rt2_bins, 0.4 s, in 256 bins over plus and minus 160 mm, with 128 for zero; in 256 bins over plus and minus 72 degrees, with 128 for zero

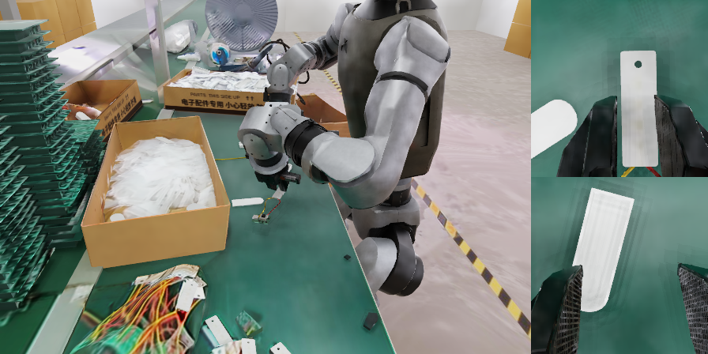R 157 -106 39, 8 45 -89, 98 -21 -2, 39. L 163 34 42, -23 -46 -86, -89 45 0, 15. Camera 228 637 403, -5 -87 -49, -100 6 0

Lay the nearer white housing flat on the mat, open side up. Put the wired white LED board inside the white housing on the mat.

0 135 112 128 126 128 157 131 124 90 127 129 128 127 255
